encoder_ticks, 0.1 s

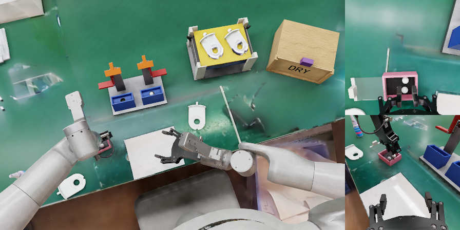R joints 1 46 -57 -113 27 7 -4, 309 19 84, 54 75 -40, 81 -58 0, 70. L joints -65 50 95 -100 -138 23 63, 398 211 47, 18 2 -98, 11 -99 0, 19. Camera 173 37 1036, 22 -8 -97, -33 -94 0
2058,2566,1399,764,2351,2126,2007,70,1306,2616,3127,905,481,2309,2763,19

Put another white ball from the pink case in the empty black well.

2058,2566,1399,764,2351,2126,2007,71,1309,2610,3129,919,482,2315,2757,19
